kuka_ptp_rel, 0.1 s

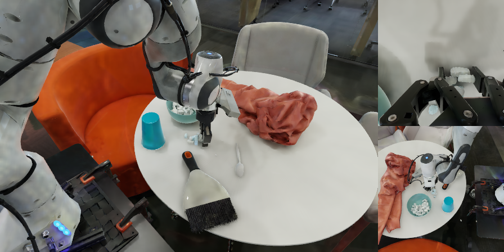R joints -31 36 24 -124 -33 154 -125, 541 -41 14, 0 0 -100, -62 -79 0, 43. Camera 28 -496 701, 51 54 -67, 72 -69 -1

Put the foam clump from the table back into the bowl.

PTP_REL {A1 -0.02, A2 -0.02, A3 0.16, A4 0.00, A5 0.10, A6 -0.28, A7 -0.11}
GRIP(3.3)
